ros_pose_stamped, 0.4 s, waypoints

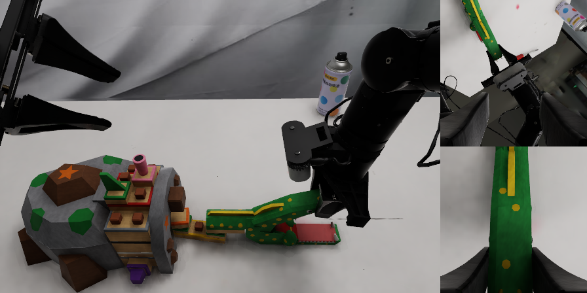R 296 -149 106, 1 17 -99, 100 -5 0, 33. L 259 109 323, 28 -75 -60, 84 -12 54, 44. Camera 27 -15 471, 73 4 -68, 0 -100 -5
right_pose: {position: {x: 0.2958, y: -0.1486, z: 0.1059}, orientation: {x: -0.720, y: -0.688, z: -0.062, w: 0.058}}
right_gripper: {position: 0.0326}
left_pose: {position: {x: 0.2594, y: 0.1088, z: 0.3229}, orientation: {x: 0.739, y: 0.503, z: -0.105, w: 0.435}}
left_gripper: {position: 0.0437}

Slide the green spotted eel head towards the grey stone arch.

right_pose: {position: {x: 0.2953, y: -0.1336, z: 0.1051}, orientation: {x: -0.717, y: -0.692, z: -0.063, w: 0.063}}
right_gripper: {position: 0.0209}
left_gripper: {position: 0.0435}
